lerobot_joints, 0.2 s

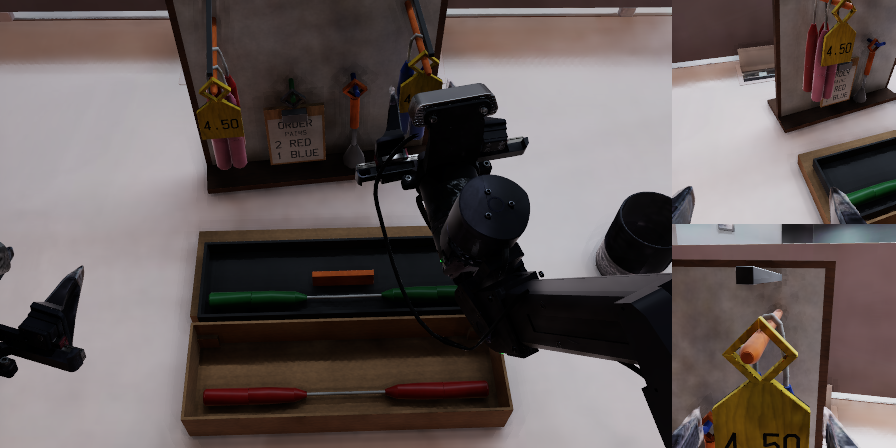R joints 27 119 64 68 16 -4, 529 -76 205, 96 20 17, 20 -98 1, 61. L joints 2 43 27 1 16 4, 310 265 217, 93 -24 -26, -25 -97 0, 64. Camera 4 -1 721, 58 2 -82, 2 -100 -1
{"right_j1.pos": 26.9, "right_j2.pos": 119.0, "right_j3.pos": 64.0, "right_j4.pos": 68.4, "right_j5.pos": 16.0, "right_j6.pos": -4.4, "right_grip.pos": 68, "left_j1.pos": 1.8, "left_j2.pos": 42.6, "left_j3.pos": 27.3, "left_j4.pos": 0.7, "left_j5.pos": 16.0, "left_j6.pos": 3.6, "left_grip.pos": 71}

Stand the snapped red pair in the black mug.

{"right_j1.pos": 27.1, "right_j2.pos": 118.5, "right_j3.pos": 63.0, "right_j4.pos": 68.9, "right_j5.pos": 16.1, "right_j6.pos": -4.7, "right_grip.pos": 69, "left_j1.pos": 1.8, "left_j2.pos": 42.6, "left_j3.pos": 27.3, "left_j4.pos": 0.7, "left_j5.pos": 16.0, "left_j6.pos": 3.6, "left_grip.pos": 71}
